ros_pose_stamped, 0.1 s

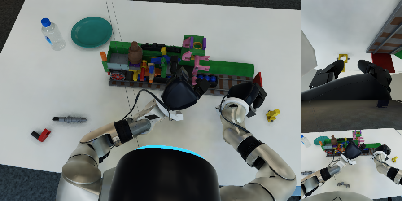R 346 -278 56, 10 -71 -69, 99 15 -1, 30, tips -16 60 133, -16 98 130, -51 38 63. L 343 -70 154, 84 -34 -42, 1 -77 64, 12, tips 3 70 124, 4 89 130, 43 37 57. Camera -4 10 699, 44 6 -90, 14 -99 0
right_pose: {position: {x: 0.3459, y: -0.2778, z: 0.0560}, orientation: {x: 0.599, y: 0.699, z: -0.257, w: 0.295}}
right_gripper: {position: 0.0302}
right_thumb: {thumb_x: -0.0156, thumb_y: 0.0599, thumb_z: 0.1327}
right_index: {index_x: -0.0159, index_y: 0.0975, index_z: 0.1299}
right_middle: {middle_x: -0.0507, middle_y: 0.0383, middle_z: 0.0629}
left_pose: {position: {x: 0.3430, y: -0.0698, z: 0.1541}, orientation: {x: 0.825, y: 0.167, z: 0.451, w: 0.296}}
left_gripper: {position: 0.0124}
left_thumb: {thumb_x: 0.0025, thumb_y: 0.0699, thumb_z: 0.1242}
left_index: {index_x: 0.0037, index_y: 0.0893, index_z: 0.1298}
left_middle: {middle_x: 0.0427, middle_y: 0.0370, middle_z: 0.0573}

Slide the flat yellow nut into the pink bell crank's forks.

right_pose: {position: {x: 0.3458, y: -0.2778, z: 0.0558}, orientation: {x: 0.599, y: 0.699, z: -0.257, w: 0.295}}
right_gripper: {position: 0.0365}
right_thumb: {thumb_x: -0.0156, thumb_y: 0.0600, thumb_z: 0.1326}
right_index: {index_x: -0.0158, index_y: 0.0972, index_z: 0.1298}
left_pose: {position: {x: 0.3518, y: -0.0688, z: 0.1540}, orientation: {x: 0.826, y: 0.169, z: 0.449, w: 0.296}}
left_gripper: {position: 0.0000}
left_index: {index_x: 0.0038, index_y: 0.0897, index_z: 0.1300}
left_middle: {middle_x: 0.0427, middle_y: 0.0370, middle_z: 0.0572}
